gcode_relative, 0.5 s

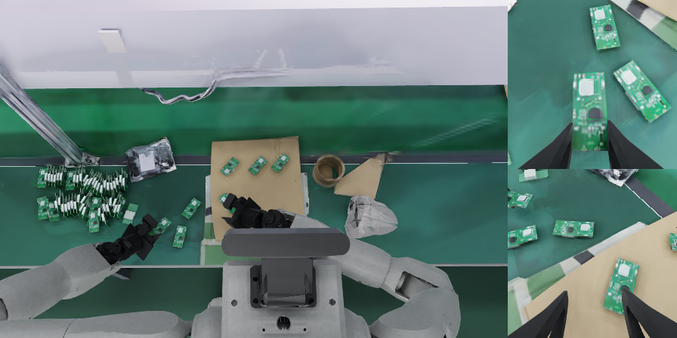R 395 131 72, 35 70 -63, 89 -46 -1, 50. L 330 370 41, 50 -40 -76, -67 -74 -5, 31. Camera 32 43 1345, 37 1 -93, 1 -100 0

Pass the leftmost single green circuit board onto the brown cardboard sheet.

T1 G91 G1 X-5.7 Y9.5 Z15.0 A0.6 B0.3 C18.0 S51.6
T2 G91 G1 X22.9 Y-58.9 Z14.7 A-0.5 B-0.3 C-19.7 S18.3
